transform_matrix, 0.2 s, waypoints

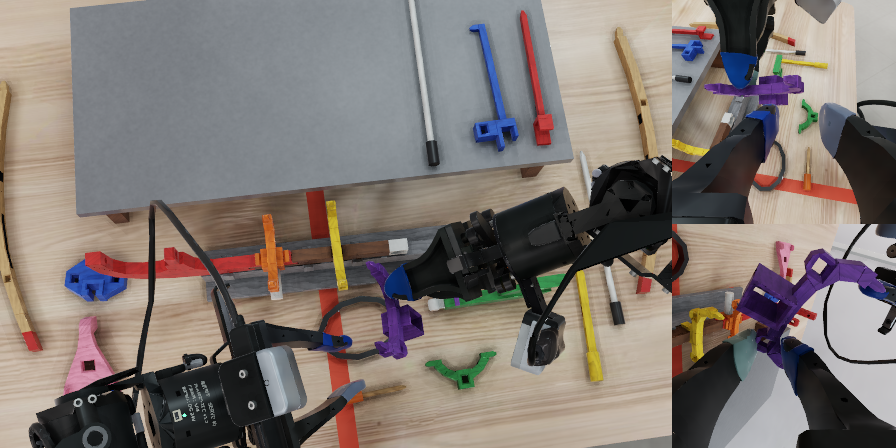R 244 -52 173, -13 86 -50, -24 46 86, 18. L 182 -3 212, 18 -92 -35, -98 -17 -4, 26. Camera 130 14 824, 26 -3 -97, -12 -99 0
right matrix: -0.963 -0.237 -0.128 0.244 -0.227 0.458 0.859 -0.052 -0.145 0.857 -0.495 0.173; gripper: 0.018
left matrix: 0.020 -0.984 0.179 0.182 -0.348 -0.175 -0.921 -0.003 0.937 -0.044 -0.346 0.212; gripper: 0.026

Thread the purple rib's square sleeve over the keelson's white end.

right matrix: -0.963 -0.236 -0.127 0.244 -0.226 0.458 0.860 -0.052 -0.145 0.857 -0.495 0.173; gripper: 0.004
left matrix: 0.025 -0.984 0.176 0.186 -0.349 -0.173 -0.921 -0.016 0.937 -0.038 -0.348 0.208
